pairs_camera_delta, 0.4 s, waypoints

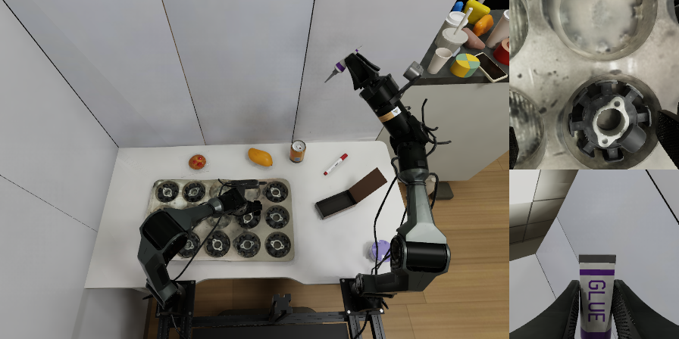R 218 -245 625, -63 -77 -12, 43 -47 78, 24. L -52 152 1072, 4 26 96, 100 -1 -4, 99. Camera 1082, -3 -50 -87

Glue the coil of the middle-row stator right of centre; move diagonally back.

R: position x=+0 y=+0 z=+1 rotation rx=+0.2 ry=-0.1 rz=-0.4 grip=-13 | L: position x=+16 y=+14 z=-12 rotation rx=+1.5 ry=-0.5 rz=-0.2 grip=+1
